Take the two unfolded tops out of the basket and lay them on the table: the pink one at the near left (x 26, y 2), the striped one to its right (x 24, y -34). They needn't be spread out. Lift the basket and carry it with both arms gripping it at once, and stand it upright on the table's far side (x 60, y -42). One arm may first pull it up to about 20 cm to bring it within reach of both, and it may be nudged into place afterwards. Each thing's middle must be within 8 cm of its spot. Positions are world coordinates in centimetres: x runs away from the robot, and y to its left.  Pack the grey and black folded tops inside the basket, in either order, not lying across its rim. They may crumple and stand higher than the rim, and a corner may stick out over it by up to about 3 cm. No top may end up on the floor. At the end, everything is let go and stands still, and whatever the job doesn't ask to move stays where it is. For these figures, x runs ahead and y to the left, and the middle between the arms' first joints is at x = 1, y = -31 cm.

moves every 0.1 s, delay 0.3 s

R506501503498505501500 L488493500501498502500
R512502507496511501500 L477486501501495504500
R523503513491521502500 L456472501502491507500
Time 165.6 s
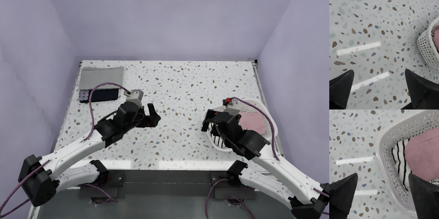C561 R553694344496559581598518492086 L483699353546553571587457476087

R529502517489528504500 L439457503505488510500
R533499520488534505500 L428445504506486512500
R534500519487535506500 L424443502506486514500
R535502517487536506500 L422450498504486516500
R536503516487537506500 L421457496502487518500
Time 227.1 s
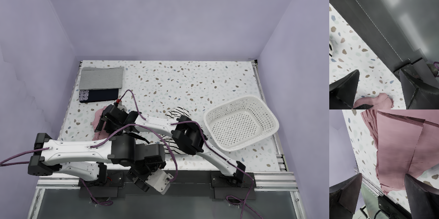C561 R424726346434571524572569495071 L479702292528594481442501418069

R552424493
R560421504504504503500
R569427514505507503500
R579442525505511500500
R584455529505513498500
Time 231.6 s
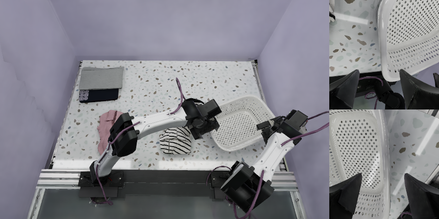C561 R612707331532588536534525409072 L549710338534591525584459535069

R505490511508498496500 L504494507505499500500
R505490512508498496500 L503495507505499500500
R505490512508498496500 L503495507505499500500
R505490511508499496500 L503495507505499500500
R505490512508498496500 L503495507505499500500
R505490512508498496500 L503495507505499500500
R505490512508498496500 L503495506505499500500
R505490512508498496500 L503496505504499500500
R505490512508498496500 L502499503
R504491510508499497500
R503492508506499497500
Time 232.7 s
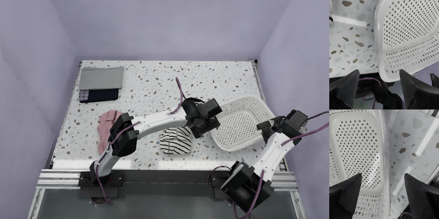C561 R612707332532588536534525409072 L549708339535589528583457535069

R502495504504499498500
R501498502
hold
hold
hold
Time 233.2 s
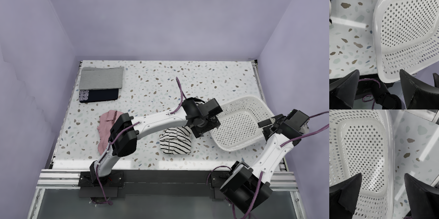C561 R613705334534584541536529411072 L550708340535589529583457534069

hold
hold
hold
hold
hold
hold
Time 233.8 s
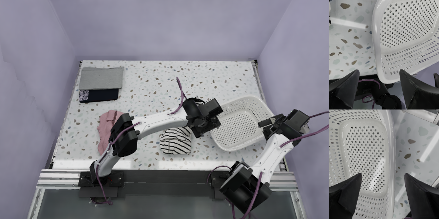C561 R613704334535584542536530412072 L550708340534589530583457534069

R500510500500501500500 L504509501
R500520500 L508517504500502500500
R500529501500502501500 L513525506
R501531504 L517529507
R502528509502502499500 L518528508
R502527512502502498500 L519525508501501497500
R501525514502502498500 L519521508501501496500
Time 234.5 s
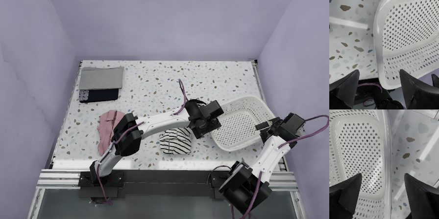C561 R612713333533585541536529411072 L551716340532590529585459534069

R502524514502503498500 L519518508501501496500
R504515511501503497460 L515510507501501496460
R506506508501504497460 L511503505501501496460
R507499506501504497460 L507496503501501497460
R506498503501503498465 L505494503501500497470
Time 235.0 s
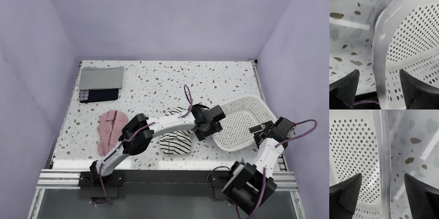C561 R610724336532585542536530412062 L556727342532590528585460533058

R504499501500503499470 L504494502500500497475
R502500501499502499487 L503497501500500498491
R501499502500502499490 L503497499500502498492
R502499502500502499490 L503497499500502498492
R502499502500502499490 L503497499500502498492
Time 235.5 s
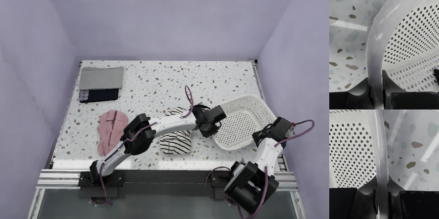C561 R611724336534584542535530411010 L557727343533590530584458534009

R502490504 L503488501
R502480506 L503478503
R502469509 L503467506
R503458512 L504458509500502497492
R502455512 L503455509500502497492
R500458510 L501456507
R498463507 L499460505
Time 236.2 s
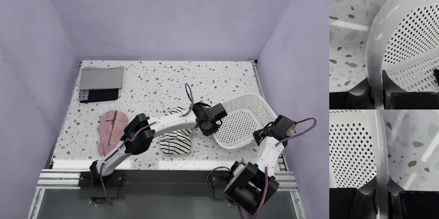C561 R612718338535584543535531412010 L558721345533590530584458534009

R498466506498502501490 L498463504498502500492
R498478502497502501490 L498474500498502500492
R497488500497502501490 L498484497497502500492
R496497497497502502490 L497493495497502500492
R497498498497502501490 L498495495497502499493
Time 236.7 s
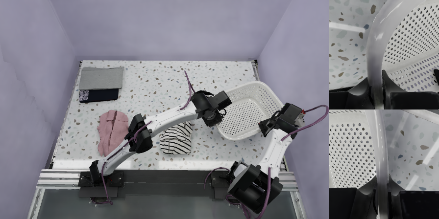C561 R613704343536582544536532412010 L559707350533589532584456533009

R499497499 L500495496498502498492
R500496500 L501495497498502498492
R500496501 L501495497499502498492
R500496501 L501495497499502498492
R500496501 L501495497499502498492
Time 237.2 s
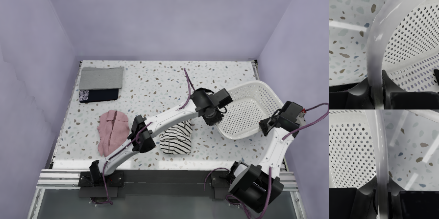C561 R612704342535583543535531412010 L558706349532590531584458533009

R500496501 L501495497499502498492
R500496501 L501495497499502498492
R500495502 L501494498499502498492
R500494502 L501493498
R500494502 L501493498
R500495501 L501493497
R500495501 L501493497
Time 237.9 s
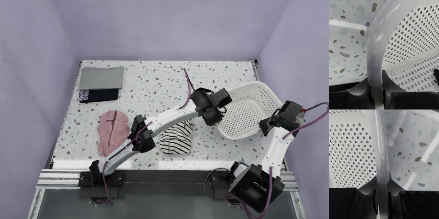C561 R612704342535584541535529411010 L558707349532590529584459534009

R500495501 L501493497
R500495502 L501493498
R500495502 L501493498
R500495502 L501493498
R500495502 L501493498
R500495502 L501493498
R500496502 L501493498
R500497503 L501493498
R500498503 L500493498
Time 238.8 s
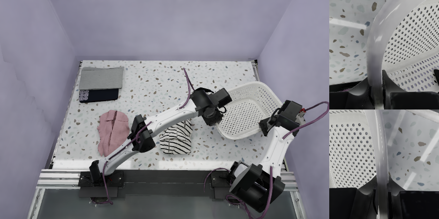C561 R612704341535584540535528411010 L558707349533590528584458534009

R499498503 L500494498
R499498503 L500494498
R492496515502499501490 L492492508501500499493
R484495528502498501490 L485490518501499499493
R474492545502496501490 L474487532501497499493
R469490555503496501490 L469484541501497498492
R468489559503496501490 L467483546501497498492
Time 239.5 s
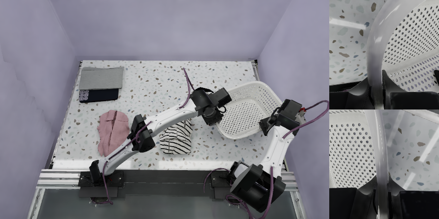C561 R611703344536585539536527410010 L557707351532590529584459535009

R468489560503497500490 L467483547502498498493
R467491560503497500490 L467485546502498498493
R466492559504497500490 L465485545502497498493
R463495558504496501490 L463486543502497498493
R461497557504496501490 L461487541502497498493
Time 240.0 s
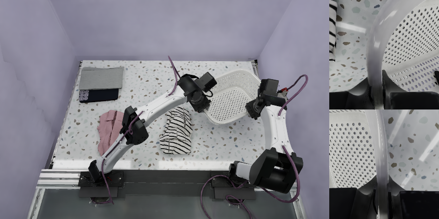C561 R598701366532585541543525413010 L543705369529591530581460542009

R459501556504496501490 L459491540502497497493
R459504555504496500490 L458495539502497497493
R459508552504496500490 L459499537502497497493
R460509552504496499490 L460501537502497497493
R459511551504496499490 L459503536503497496493
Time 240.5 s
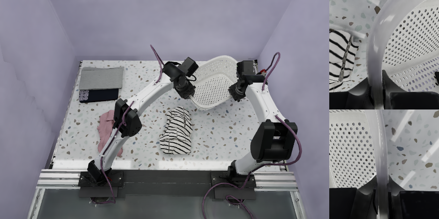C561 R581702388528586543549526417010 L527705386526591533578461549009

R458512551504496499490 L458505535503497496493
R458513549505496499490 L458505534503497496493
R459513548505497499490 L459505534503498496493
R467517541504498499490 L467509529503499496493
R474522535504498498490 L473514524503499496493
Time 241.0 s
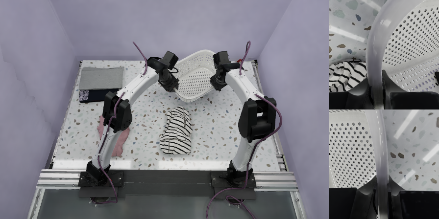C561 R562709406524586545556526421010 L508712401522591534574461555009

R488527522503500498490 L486519513502501495493
R498529515503501498490 L496521508502502495493
R504526511504501498490 L503518505503502495493
R506526510505502499490 L504517504504502496493
R507520509505502499490 L504509504503503496493
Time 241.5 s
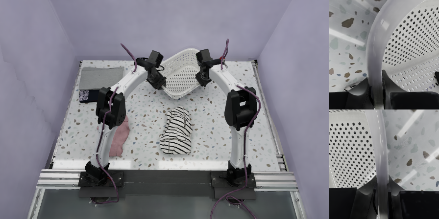C561 R550721417522586546559526424010 L496724408521591535571461558009

R506512509504501499490 L504501503503502497493
R506511505503501499540 L504499500500502497540
R507510504502501498540 L504499498500502497540
R507510503501501498540 L504499498499502497540
R508511499499500497509 L503500498499501498511
